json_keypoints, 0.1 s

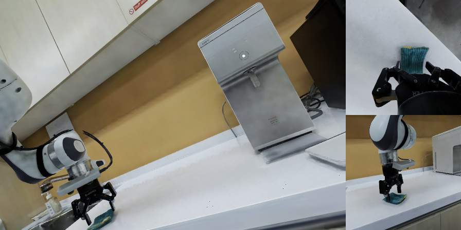R 495 327 17, -1 -1 -100, -59 81 0, 85. Camera 45 -282 210, 93 36 5, 35 -83 -44
{"arm": {"points": [496.7, 328.2, 136.8, 525.8, 284.5, 16.9, 464.2, 369.0, 16.7]}}

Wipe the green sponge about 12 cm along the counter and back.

{"arm": {"points": [492.6, 326.0, 127.1, 523.7, 283.6, 7.2, 462.1, 368.1, 7.0]}}
